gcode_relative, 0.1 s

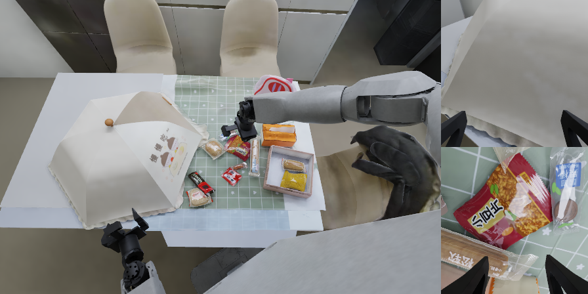R 527 -318 93, 2 1 -100, 97 -25 1, 53. L 449 260 170, 94 2 -34, 2 -100 0, 89. Base. Head -32 64. Camera 181 20 964, 37 -23 -90, -53 -85 0

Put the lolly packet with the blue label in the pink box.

T1 G91 G1 X12.8 Y7.3 Z-0.3 A-0.1 B0.2 C1.6 S53.7
